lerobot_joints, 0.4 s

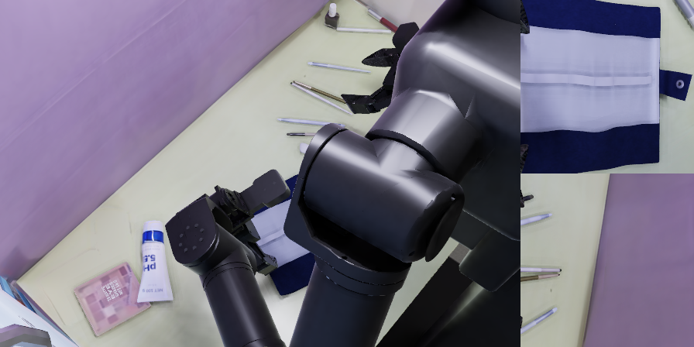R joints 47 -16 4 -117 -9 8 -3, 279 -221 124, 82 13 -56, 15 -99 0, 95. L joints 8 36 -28 -102 -40 -2 -72, 209 136 49, -18 -38 -91, -91 42 0, 95. Camera -71 500 1220, 29 -36 -89, -78 -62 0
{"right_j1.pos": 46.9, "right_j2.pos": -15.6, "right_j3.pos": 4.4, "right_j4.pos": -117.3, "right_j5.pos": -9.4, "right_j6.pos": 8.0, "right_j7.pos": -2.7, "right_grip.pos": 100, "left_j1.pos": 8.3, "left_j2.pos": 36.0, "left_j3.pos": -27.6, "left_j4.pos": -102.1, "left_j5.pos": -40.1, "left_j6.pos": -1.5, "left_j7.pos": -72.2, "left_grip.pos": 100}

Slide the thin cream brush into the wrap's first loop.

{"right_j1.pos": 44.1, "right_j2.pos": -16.2, "right_j3.pos": 8.2, "right_j4.pos": -122.1, "right_j5.pos": -7.7, "right_j6.pos": 22.3, "right_j7.pos": -4.1, "right_grip.pos": 80, "left_j1.pos": 8.0, "left_j2.pos": 35.7, "left_j3.pos": -27.4, "left_j4.pos": -100.1, "left_j5.pos": -39.7, "left_j6.pos": -2.1, "left_j7.pos": -70.8, "left_grip.pos": 76}
